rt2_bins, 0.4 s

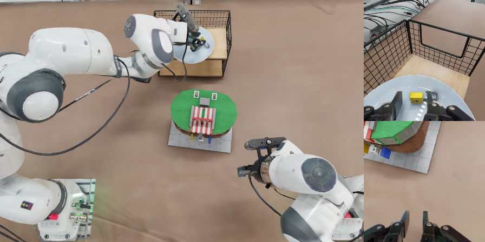R 79 -171 196, 17 15 -97, 12 -98 -14, 22. L 608 -26 193, 36 -66 -66, -88 -48 0, 36. Camera -41 28 1065, 32 2 -95, -1 -100 -3

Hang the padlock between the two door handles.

0 128 128 128 128 128 128 187 127 128 128 128 128 128 145
